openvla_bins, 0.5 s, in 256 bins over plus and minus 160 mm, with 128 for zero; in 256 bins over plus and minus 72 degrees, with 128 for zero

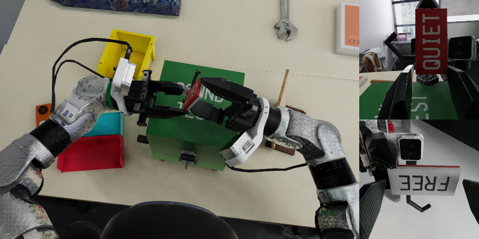R 30 -40 445, -93 -33 -19, 29 -30 -91, 78. L 6 -31 469, 96 8 -29, -19 91 -37, 31. Camera 683, 0 -40 -92

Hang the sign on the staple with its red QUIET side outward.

178 141 127 139 143 133 246 127 160 121 144 115 135 65
